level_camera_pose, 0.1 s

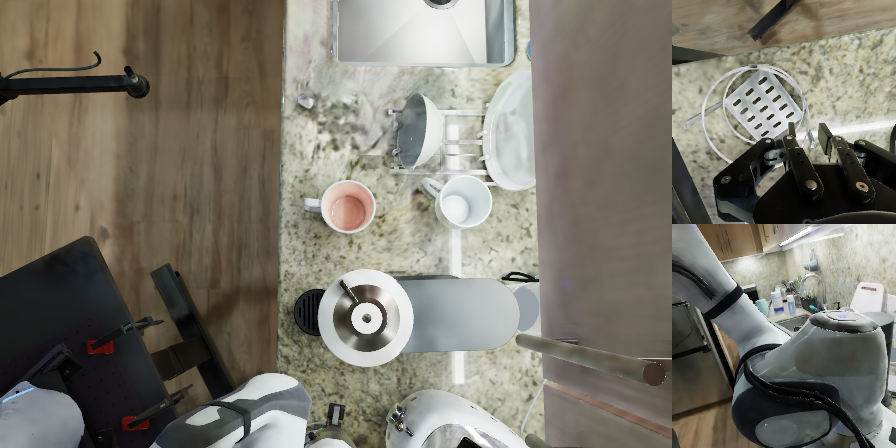R -4 1056 -250, -1 100 0, 19 0 98, 32. Camera 1132, 1 99 12, 100 -1 0
R499764188499600500519500598032

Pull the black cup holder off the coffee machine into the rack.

R499763188499600500519500598032
